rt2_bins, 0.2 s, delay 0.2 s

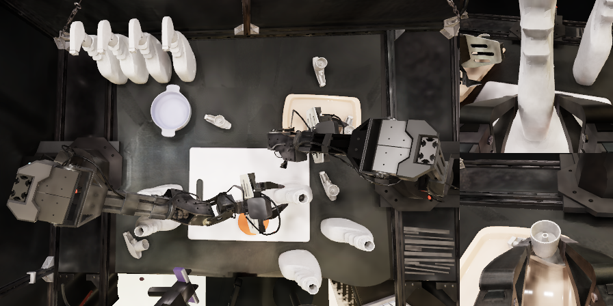R 117 -288 47, 15 -95 -28, -99 -16 0, 29. L -61 -105 90, 17 -89 -42, -98 -19 1, 38. Camera 2 -16 856, 7 7 -100, 1 -100 -7

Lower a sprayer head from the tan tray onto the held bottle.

0 126 134 147 136 137 125 255 128 128 128 128 128 128 255
